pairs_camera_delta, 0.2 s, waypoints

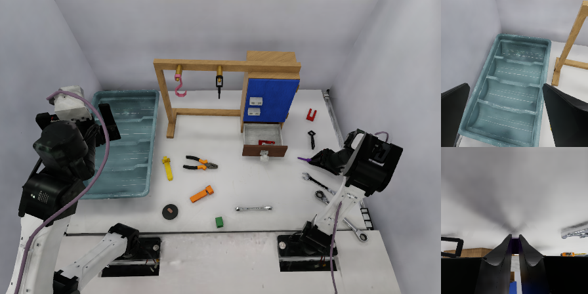R 388 64 1060, -35 34 87, -47 74 -48, 9. L -334 -66 634, -30 -72 62, 95 -20 23, 93. Camera 942, 1 -53 -85

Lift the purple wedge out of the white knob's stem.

R: position x=+0 y=-3 z=-1 rotation rx=+0.5 ry=+0.0 rz=+0.0 grip=+16 | L: position x=+0 y=+0 z=+0
